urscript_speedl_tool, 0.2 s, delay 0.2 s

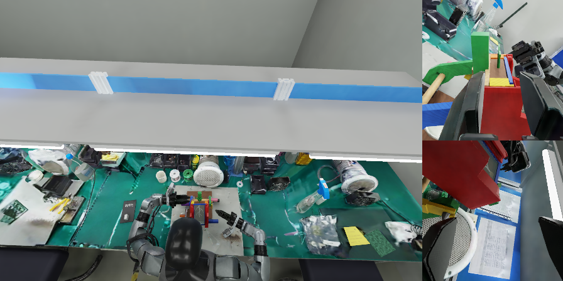R 56 901 284, -88 1 48, -15 -95 -26, 71. L -104 895 342, 100 -1 2, 1 -61 -80, 31. Camera 1090, 2 76 64, 100 -2 0

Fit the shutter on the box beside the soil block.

speedl(in_tool([0.000, 0.000, 0.000, 0.00, 0.00, 0.00]), a=5) # right
rq_move(31) # right
speedl(in_tool([0.002, 0.001, -0.016, 0.02, 0.00, 0.01]), a=5) # left
rq_move(160) # left
